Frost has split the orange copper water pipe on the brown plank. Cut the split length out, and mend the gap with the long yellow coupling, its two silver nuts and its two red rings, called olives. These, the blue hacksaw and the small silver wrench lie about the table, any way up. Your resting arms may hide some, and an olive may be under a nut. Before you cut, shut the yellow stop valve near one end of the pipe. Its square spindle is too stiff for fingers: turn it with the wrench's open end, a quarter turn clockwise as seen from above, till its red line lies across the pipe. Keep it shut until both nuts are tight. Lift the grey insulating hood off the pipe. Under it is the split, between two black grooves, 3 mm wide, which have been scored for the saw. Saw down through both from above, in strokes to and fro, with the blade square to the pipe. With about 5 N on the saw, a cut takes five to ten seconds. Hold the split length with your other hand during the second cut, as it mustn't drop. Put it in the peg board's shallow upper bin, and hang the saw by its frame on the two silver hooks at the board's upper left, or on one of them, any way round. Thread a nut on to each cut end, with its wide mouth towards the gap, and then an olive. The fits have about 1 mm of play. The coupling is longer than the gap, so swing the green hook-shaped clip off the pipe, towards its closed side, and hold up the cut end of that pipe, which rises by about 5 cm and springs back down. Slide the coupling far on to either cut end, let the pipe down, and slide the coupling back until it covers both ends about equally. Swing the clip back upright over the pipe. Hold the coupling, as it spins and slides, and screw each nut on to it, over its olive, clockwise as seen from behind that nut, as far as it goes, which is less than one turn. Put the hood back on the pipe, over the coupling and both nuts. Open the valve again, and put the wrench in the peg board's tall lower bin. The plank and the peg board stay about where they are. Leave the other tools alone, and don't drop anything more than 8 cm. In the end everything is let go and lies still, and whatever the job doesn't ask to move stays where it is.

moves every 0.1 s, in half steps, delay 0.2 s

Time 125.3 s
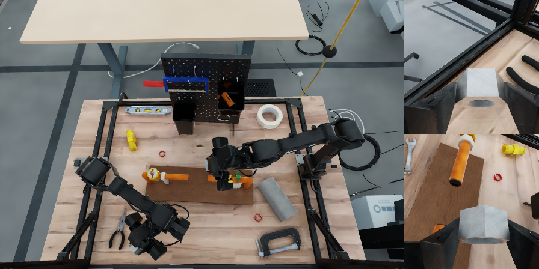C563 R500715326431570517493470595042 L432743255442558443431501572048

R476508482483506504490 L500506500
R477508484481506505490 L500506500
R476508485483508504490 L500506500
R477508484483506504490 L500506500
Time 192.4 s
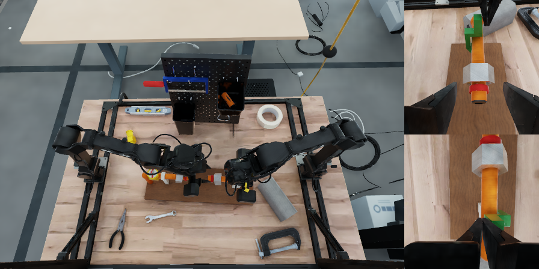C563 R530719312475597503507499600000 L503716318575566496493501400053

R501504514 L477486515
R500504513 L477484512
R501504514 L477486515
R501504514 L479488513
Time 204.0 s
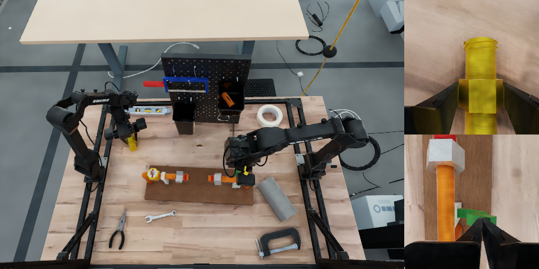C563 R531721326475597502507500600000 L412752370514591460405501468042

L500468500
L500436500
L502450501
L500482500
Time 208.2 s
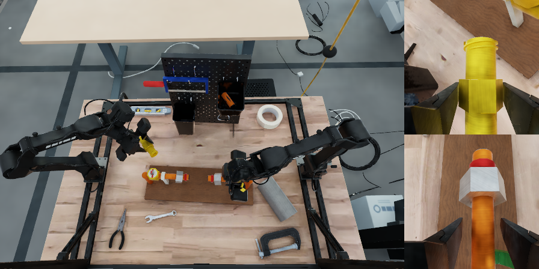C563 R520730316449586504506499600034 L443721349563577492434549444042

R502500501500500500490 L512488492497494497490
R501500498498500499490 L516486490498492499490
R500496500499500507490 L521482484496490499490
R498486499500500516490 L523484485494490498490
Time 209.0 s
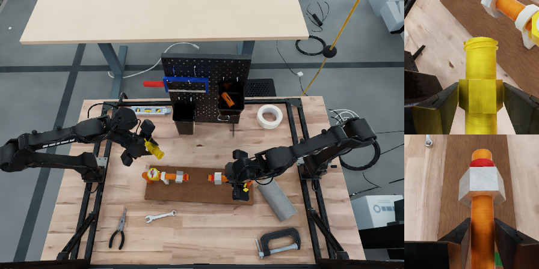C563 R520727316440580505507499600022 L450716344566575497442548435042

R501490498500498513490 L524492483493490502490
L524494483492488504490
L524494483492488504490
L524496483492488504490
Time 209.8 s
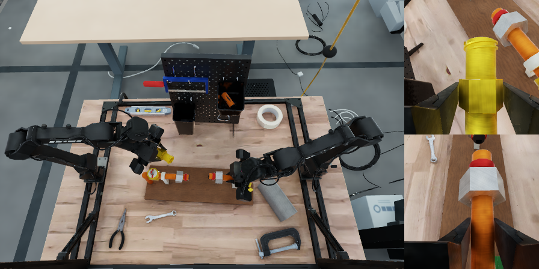C563 R520725316431572505507499600022 L459714337563578500451539422042

L525500482491488508490
L524498483491488508490
L524498483491488508490
L523500485492488509490
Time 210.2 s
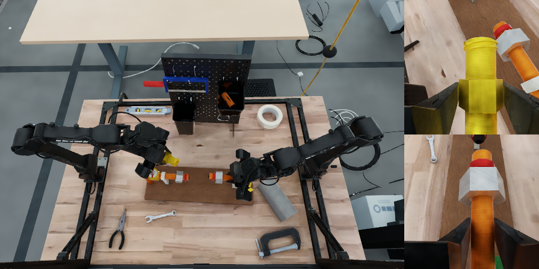C563 R520725316431572505507499600022 L464714334559581501456533416042

L522500482491486511490
L524498481491486511490
L522498482492488509490
L522500482491486511490
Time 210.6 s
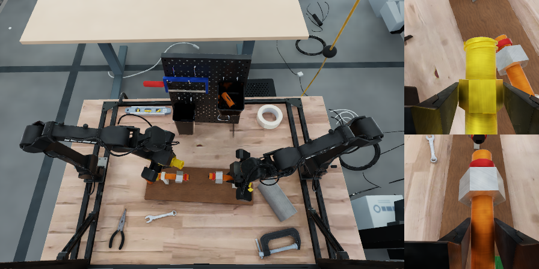C563 R520725316431572505507499600022 L468714330553585501462525411042

L522500482491486511490
L524498483491486511490
L524496483491486511490
L522498482491486514490
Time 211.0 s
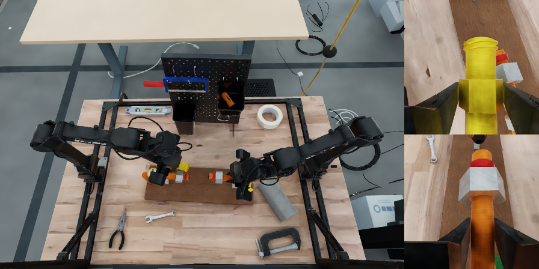C563 R520725316431572505507499600022 L473714327546589501469517406042

L524500483491484514490
L522500482493486512490
L521500484493486512490
L513498490496492507490
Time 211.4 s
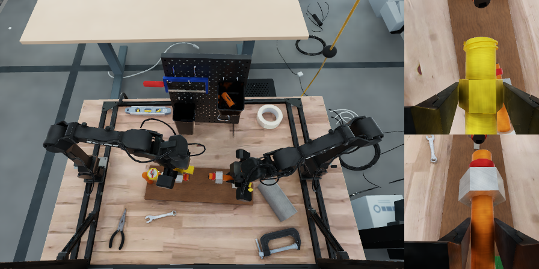C563 R520725316431572505507499600022 L477714323538592500478509403042

L512500492496492507490
L516498490494490508490
L516498487494490508490
L515496489495490506490
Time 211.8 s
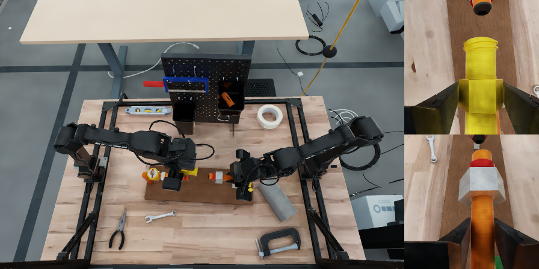C563 R520725316431572505507499600022 L480714321532595500484505401042

L510498490496492507490
L510500490496492507490
L511498493498492506490
L507498495
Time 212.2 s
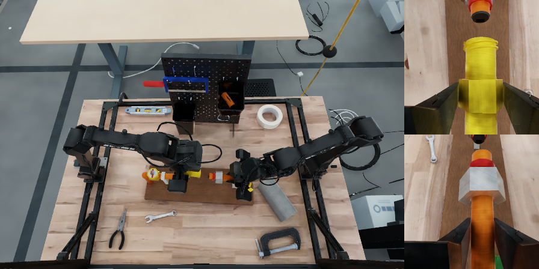C563 R520725316431572505507499600022 L483714319527596499490502401042

L505502497
L507504498
L508506499
L508504499
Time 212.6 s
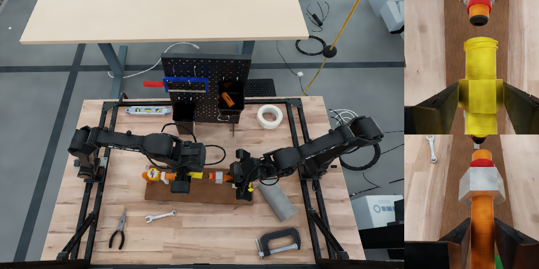C563 R520725316431572505507499600022 L484715318525597499493501400042

L508504499
L507504501
L504502501
L504506498
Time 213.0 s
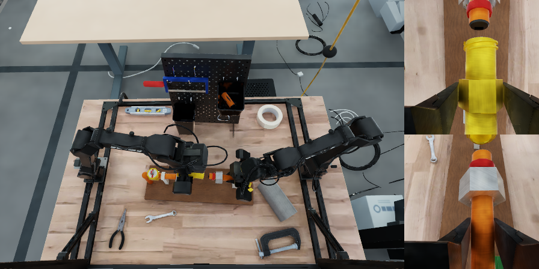C563 R520725316431572505507499600022 L486716318525597499493501400042

L506506499
L508506499
L507504498
L508504499
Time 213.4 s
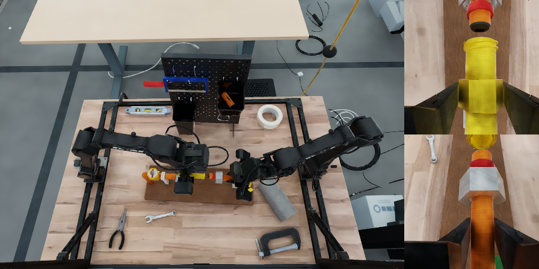C563 R520725316431572505507499600022 L487717318525597499493501400042

L506504499
hold
hold
hold
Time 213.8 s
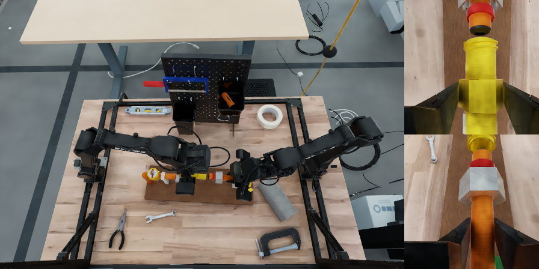C563 R520725316431572505507499600022 L488718318525597499493501400042

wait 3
L504498501499500502490
L506496499499500504490
L506496499
L506498499
L508500499
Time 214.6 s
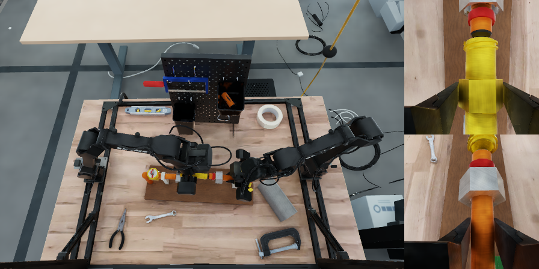C563 R520725316431572505507499600022 L489717318523597499493500400042

L508504499
L508502499
L508502499
L507504501
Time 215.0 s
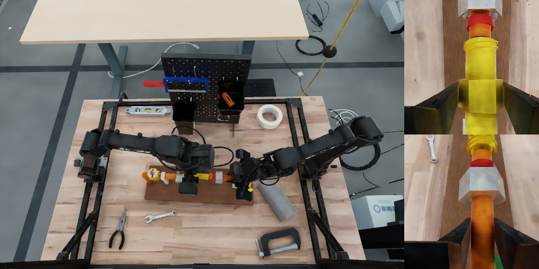C563 R520725316431572505507499600022 L490717318523597499493500400042

L508502499
L508500499
L508500499
L508500499
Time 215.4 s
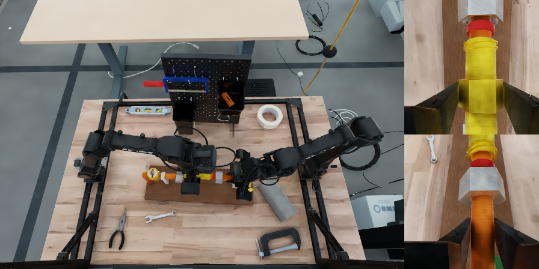C563 R520725316431572505507499600022 L492718318523597499493500400042

L508502499
L508500499
L508500499
L508502499
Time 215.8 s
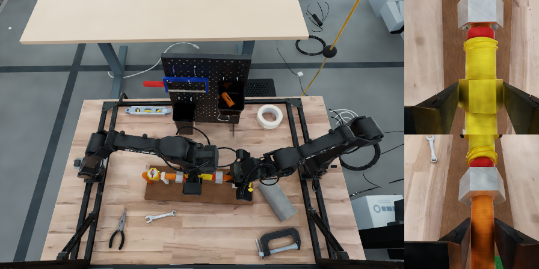C563 R520725316431572505507499600022 L493718318523597499493500400042

L508502499
L510500500
L509502502
L508500499
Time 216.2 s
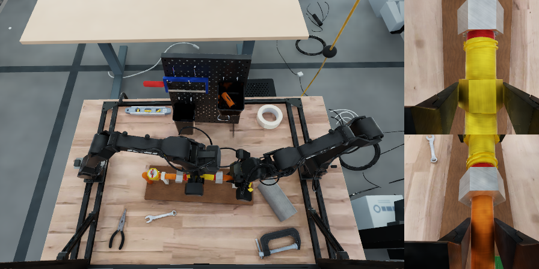C563 R520725316431572505507499600022 L495719318523597499493500400042

L507502498
L507502498
L508500499
L510500500
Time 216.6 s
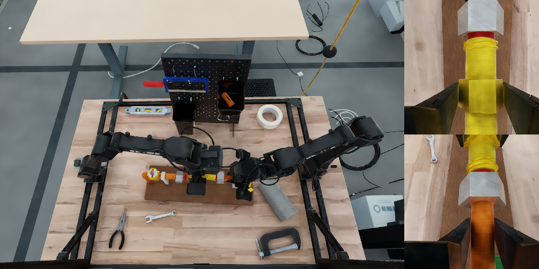C563 R520725316431572505507499600022 L497719317523597499493500400042

L508502499
L508500499
L504500498
hold
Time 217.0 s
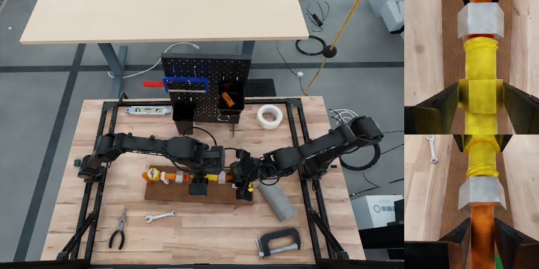C563 R520725316431572505507499600022 L498719317523597499493500400042

hold
hold
R502504501500500490490 L500510500499500494490
R501508498498500483490 L500520500499500486490
R500512500499500479490 L500526500500500484490
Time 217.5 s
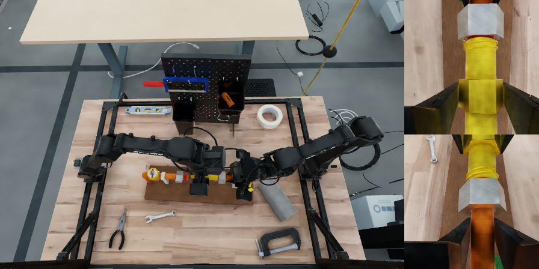C563 R520725316432573505507499600022 L499720317523597499493500400042

R500518500499500479490 L499524502499500486490
R501514498498500483490 L498518499499500489490
R503510500500500490490 L500512500499500492490
R500506500499500492490 L500510500499500494490
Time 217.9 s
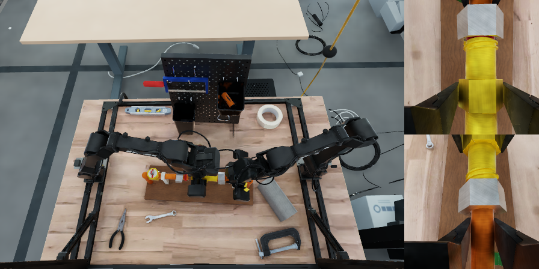C563 R520727316442581505507499600022 L499724317533595498493500400042

R500508500499500492490 L499510502501500493490
R501508498499500492490 L498510499499500492490
R501506498499500492490 L501510498499500492490
R501506498 L500510500499500494490
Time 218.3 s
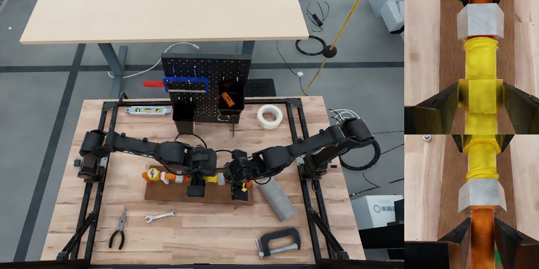C563 R520729316447585504507499600022 L498727317537593498493501400042

L500506500499500494490
R501502498500500500514
R500500500500500500507
hold
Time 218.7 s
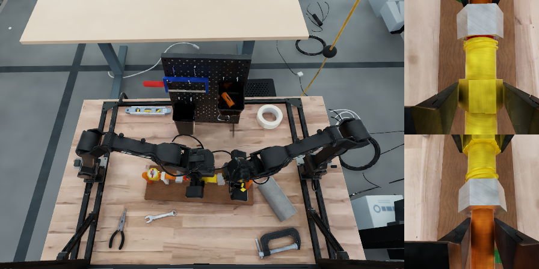C563 R520729316449586504507499600023 L499728317541591498493501400042

hold
hold
hold
hold
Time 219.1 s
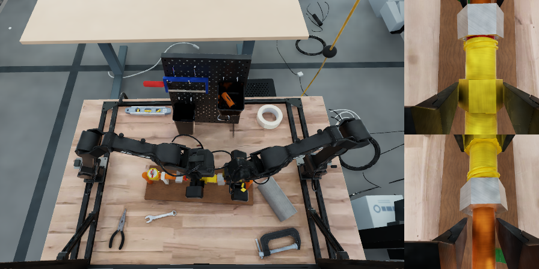C563 R520729315450586504506500600029 L498728317541591498493501400042

R497500500
R493500499
R492502501 L497500500
R489500501 L493500502
R490500500 L492502501
R492500501 L492500501
R492500501 L492500501
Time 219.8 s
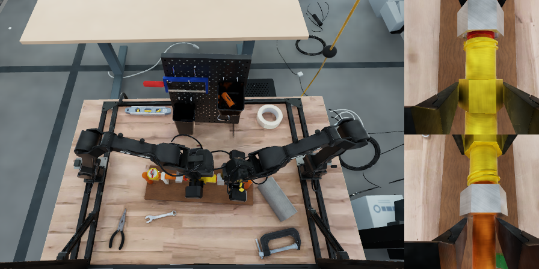C563 R519729315450586504507500600029 L497728317541591498493501400042

R490502502 L493500499
R494502501
R494500501 L496500502
R494500501 L493500499
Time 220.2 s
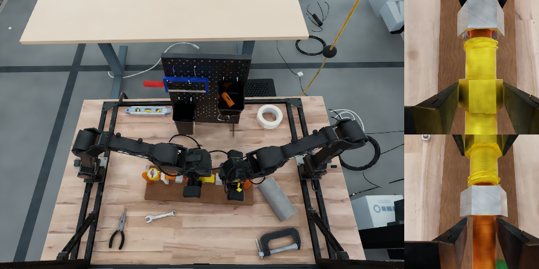C563 R517729315450586504507500600029 L496729318542591498493501400042

R492502501 L490500500
R492500501 L487502500
R494500501 L491498498
L490500500
